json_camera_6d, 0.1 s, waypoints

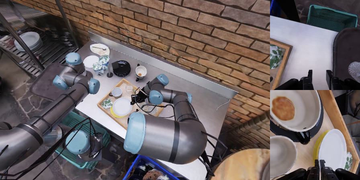R -19 94 1031, -61 51 61, -78 -21 -59, 5. L -341 -14 1009, -8 48 87, -94 -32 9, 32. Camera 1000, -2 -51 -86
{"right": {"position": [-0.019, 0.094, 1.031], "rotation": [0.173, 0.838, -0.518, -0.777, -0.207, -0.595], "gripper": 0.005}, "left": {"position": [-0.341, -0.014, 1.009], "rotation": [-0.324, 0.817, -0.476, -0.943, -0.320, 0.091], "gripper": 0.032}}

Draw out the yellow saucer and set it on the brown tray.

{"right": {"position": [0.041, 0.066, 0.981], "rotation": [0.168, 0.843, -0.511, -0.736, -0.237, -0.634], "gripper": 0.000}, "left": {"position": [-0.249, 0.038, 0.979], "rotation": [-0.517, 0.742, -0.427, -0.849, -0.509, 0.143], "gripper": 0.024}}
